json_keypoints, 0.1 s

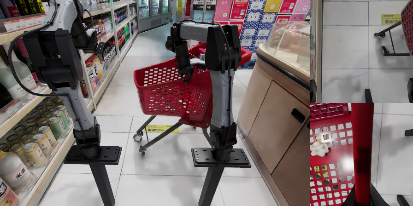R 316 -147 609, 5 -26 -96, -100 -8 -3, 9. L 280 296 733, 45 1 -89, 1 -100 0, 98. Camera -424 -10 971, 83 3 -56, 3 -100 -1
{"right": {"points": [310.9, -116.1, 724.6, 331.1, -146.0, 609.2, 301.8, -148.3, 608.4]}, "left": {"points": [225.6, 295.1, 840.1, 280.8, 236.7, 733.2, 279.3, 354.9, 733.3]}}

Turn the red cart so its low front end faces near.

{"right": {"points": [321.9, -109.2, 724.2, 342.0, -134.5, 608.2, 322.6, -139.3, 607.5]}, "left": {"points": [225.6, 295.1, 840.2, 280.8, 236.7, 733.3, 279.4, 354.9, 733.3]}}
